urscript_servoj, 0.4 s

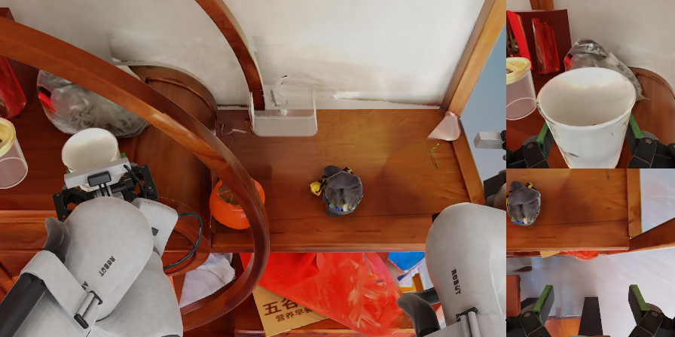R joints -25 -49 17 -154 22 128 -20, 401 -334 175, 41 -1 -91, 0 -100 1, 86. L joints 3 -37 -21 -157 107 145 -130, 496 242 201, 90 39 -17, 40 -92 -1, 75. Camera 8 -1 857, 60 0 -80, 0 -100 0
servoj([-0.4347, -0.8636, 0.2889, -2.6847, 0.3784, 2.2345, -0.3417]) # right
rq_move(0) # right
servoj([0.0485, -0.6375, -0.3635, -2.7474, 1.8685, 2.5261, -2.2687]) # left
rq_move(32) # left

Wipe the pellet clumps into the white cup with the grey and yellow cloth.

servoj([-0.4351, -0.8810, 0.2662, -2.6902, 0.3738, 2.2200, -0.3551]) # right
servoj([0.0937, -0.4931, -0.3381, -2.6835, 2.0148, 2.4806, -2.3909]) # left
rq_move(105) # left
